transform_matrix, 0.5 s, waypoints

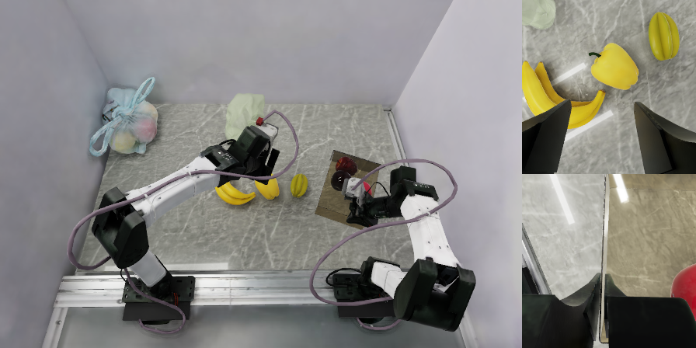R 176 -257 120, 22 65 -73, 94 -34 -1, 3. L 310 20 190, 60 -34 -72, -48 -88 1, 68. Camera -176 36 950, 52 -3 -85, -2 -100 2
right matrix: 0.254 0.942 0.221 0.176 0.685 -0.337 0.646 -0.257 0.683 -0.013 -0.731 0.120; gripper: 0.003
left matrix: 0.635 -0.481 0.605 0.310 -0.338 -0.877 -0.342 0.020 0.695 0.012 -0.719 0.190; gripper: 0.068

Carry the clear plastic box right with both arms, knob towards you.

right matrix: 0.639 0.558 0.529 0.268 0.418 -0.829 0.370 -0.247 0.645 -0.015 -0.764 0.091; gripper: 0.000
left matrix: 0.477 -0.806 0.349 0.266 -0.648 -0.591 -0.480 0.112 0.594 0.002 -0.805 0.192; gripper: 0.086
